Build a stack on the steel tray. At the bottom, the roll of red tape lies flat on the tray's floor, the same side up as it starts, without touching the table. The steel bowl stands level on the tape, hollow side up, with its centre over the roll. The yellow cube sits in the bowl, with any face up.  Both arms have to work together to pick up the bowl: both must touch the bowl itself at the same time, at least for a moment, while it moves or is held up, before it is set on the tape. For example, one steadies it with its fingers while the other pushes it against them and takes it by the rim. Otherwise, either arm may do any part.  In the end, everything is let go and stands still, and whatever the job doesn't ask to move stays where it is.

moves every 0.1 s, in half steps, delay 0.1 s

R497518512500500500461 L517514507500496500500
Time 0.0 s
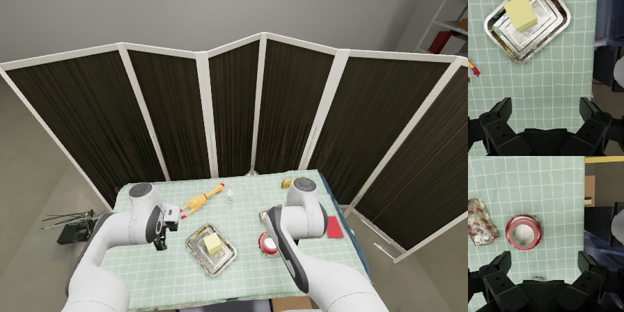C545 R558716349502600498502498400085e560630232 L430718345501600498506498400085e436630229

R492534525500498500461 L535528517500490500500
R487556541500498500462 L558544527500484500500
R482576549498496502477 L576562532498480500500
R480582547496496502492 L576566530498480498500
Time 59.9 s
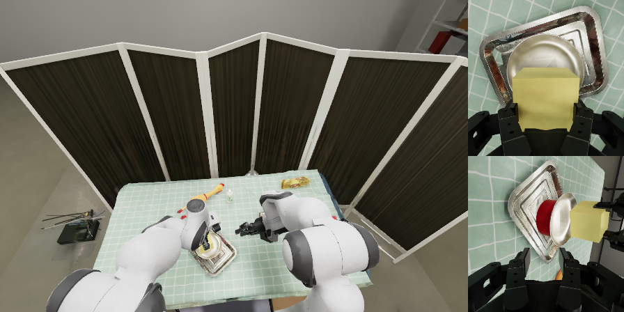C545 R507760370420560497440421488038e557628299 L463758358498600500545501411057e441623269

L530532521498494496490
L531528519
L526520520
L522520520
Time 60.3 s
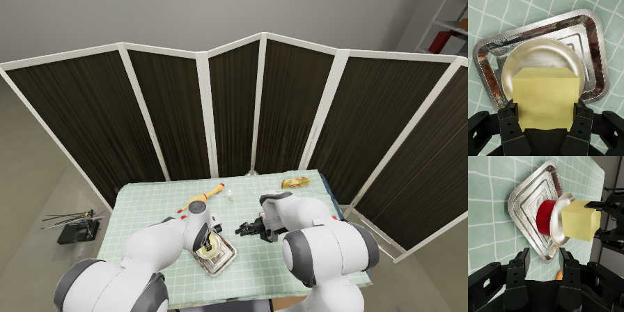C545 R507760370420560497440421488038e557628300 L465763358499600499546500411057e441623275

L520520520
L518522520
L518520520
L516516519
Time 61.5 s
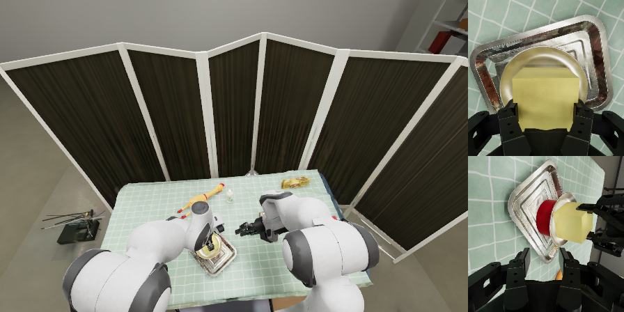C545 R506760370420560497440421488038e557628300 L468766360500600500547500412057e441624280

L498504502
L498502500
hold
hold
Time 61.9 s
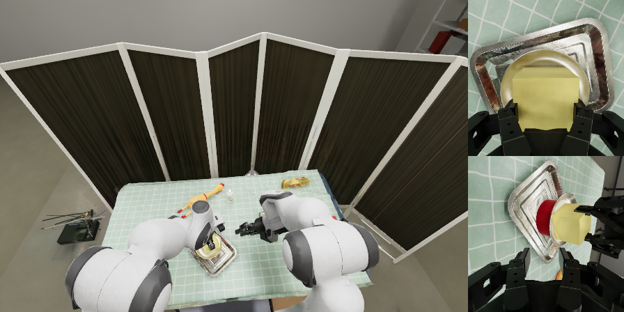C545 R506760370420560497440421488038e557628300 L468767361500600499548499412057e441624282

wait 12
L498498498502500500528
L498498498502500500528
L498498498500500500528
L498498498500500500521
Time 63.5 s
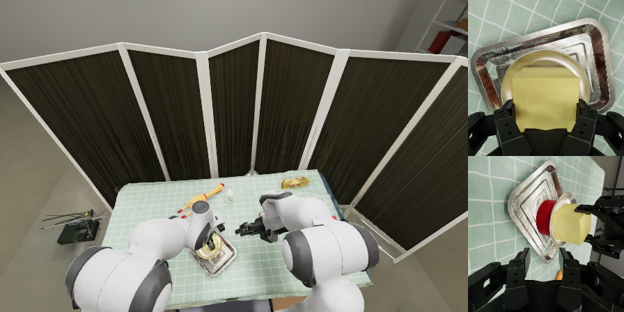C545 R506760370420560497440421488038e557628300 L468767361500600500548500412064e441624282

L498498498500502500509
hold
hold
hold
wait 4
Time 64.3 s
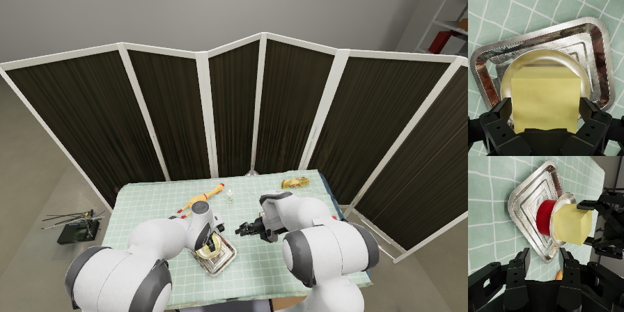C545 R506760370420560497440421488038e557628300 L468767361500600500548500412085e441624282

L500484498
L500470498
L500446498
L500428496
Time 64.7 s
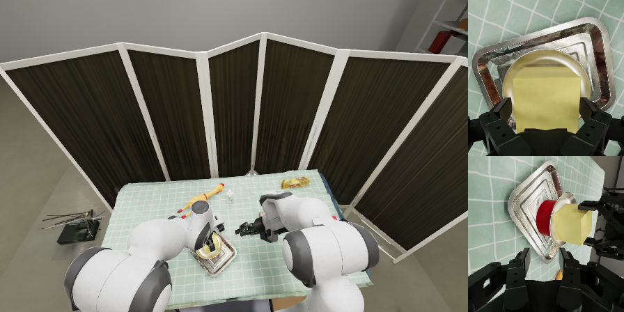C545 R506760370420560497440421488038e557628300 L468766361500600500546500411085e441624280

L504414496
L508406497
L512416497
L514428497498496496500
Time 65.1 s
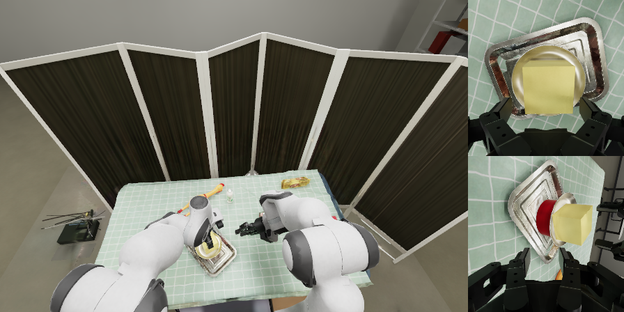C545 R506760370420560497440421488038e557628300 L466756361498600501546502411085e441623270

L514454497497496494500
L516474497497498494500
L516488497495498494500
L516494497495498494500
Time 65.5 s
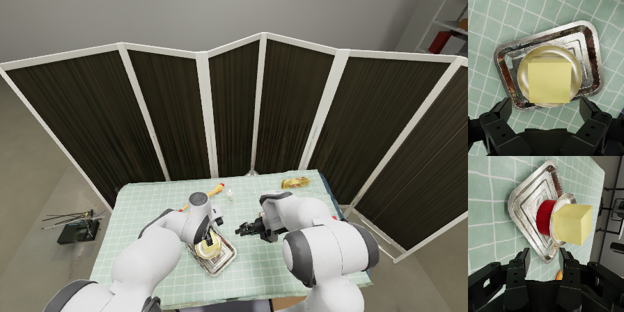C545 R506760370420560497440421488038e557628300 L466749361497600502546504411085e442622264

L516494497495498494500
L516494497495498494500
L514494499495498494500
L510496501
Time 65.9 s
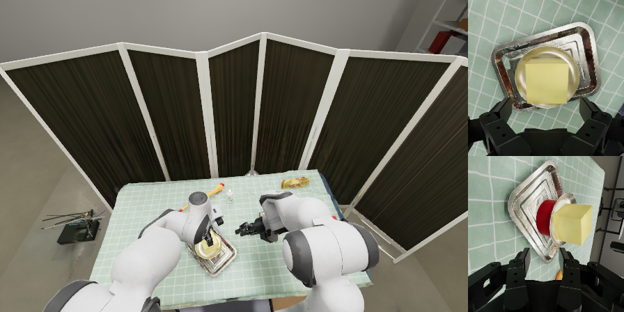C545 R506760370420560497440421488038e557628300 L467749360499600501547501412085e441622264

L506498502
hold
hold
L502504500
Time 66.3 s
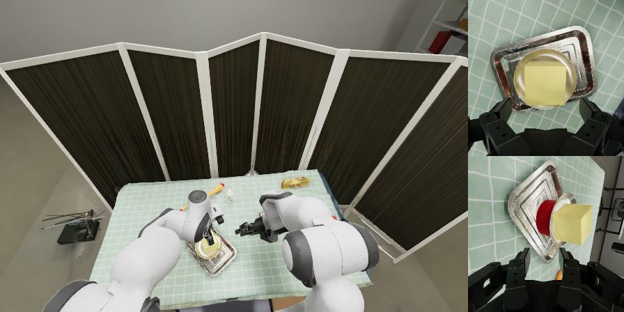C545 R506760370420560497440421488038e557628300 L468748361500600500547500412085e441622264

L502504500
L502504502
L500504502
L500504502
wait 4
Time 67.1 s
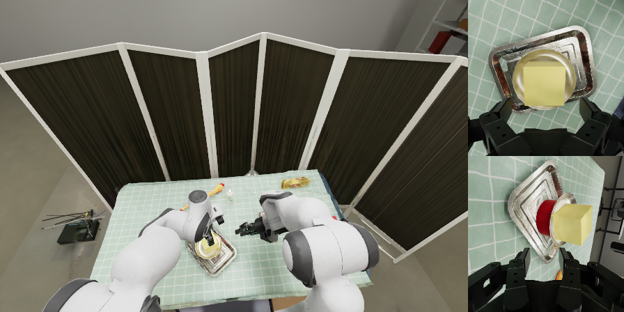C545 R506760370420560497440421488038e557628300 L468748361500600499547499412085e441622264

hold
hold
hold
hold
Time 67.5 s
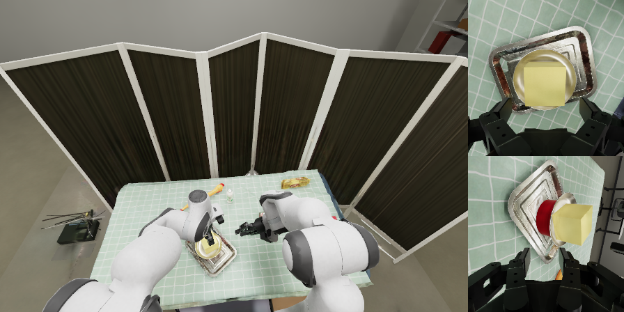C545 R506760370420560497440421488038e557628300 L468748361500600499547499412085e441622264

hold
hold
hold
hold
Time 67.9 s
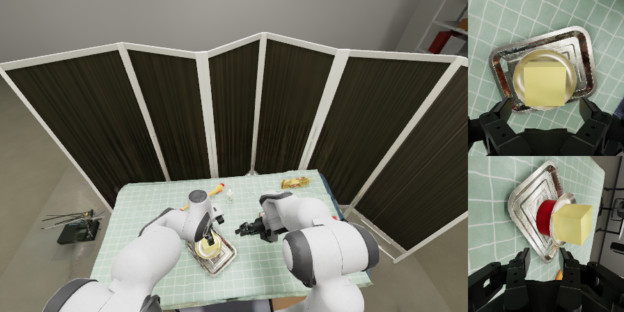C545 R506760370420560497440421488038e557628300 L468748361500600499547499412085e441622264

hold
hold
hold
hold
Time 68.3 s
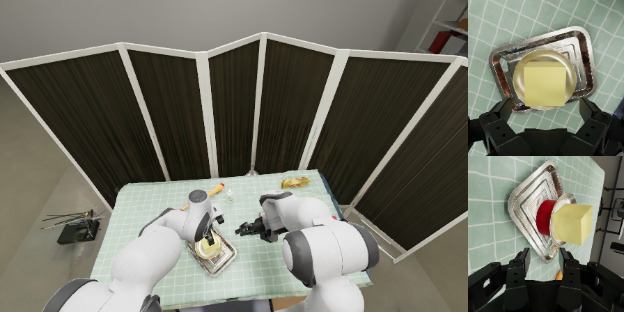C545 R506760370420560497440421488038e557628300 L468748361500600499547499412085e441622264

done
